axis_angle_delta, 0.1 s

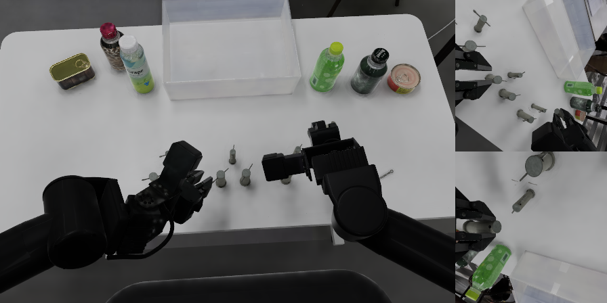R 497 -195 91, 65 -8 -75, 74 26 61, 20. L 372 64 121, 55 -43 -72, -59 -80 2, 16. Camera 143 11 846, 38 0 -93, 1 -100 0

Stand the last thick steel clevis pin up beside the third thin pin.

right position: -0.9 0.2 0.4; rotation: 0.62 -0.33 -0.71 14.8; gripper: 0.0
left position: 0.0 0.0 0.0; gripper: 1.7
